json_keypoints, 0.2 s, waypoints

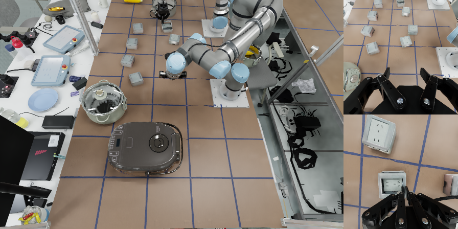R 497 -336 71, -1 0 -100, 99 16 -1, 9. L 426 452 256, 0 -50 -87, -100 -1 0, 88. Camera 469 1124 1033, -4 -48 -87, -100 0 5
{"right": {"points": [498.3, -335.1, 190.7, 483.2, -337.9, 70.8, 511.5, -333.2, 70.6]}, "left": {"points": [425.8, 512.0, 360.1, 372.1, 451.9, 256.2, 479.7, 452.7, 255.8]}}

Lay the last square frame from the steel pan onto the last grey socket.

{"right": {"points": [497.4, -334.7, 185.5, 486.5, -336.7, 65.6, 506.4, -333.5, 65.4]}, "left": {"points": [425.8, 511.9, 360.1, 372.1, 451.8, 256.1, 479.7, 452.8, 255.7]}}
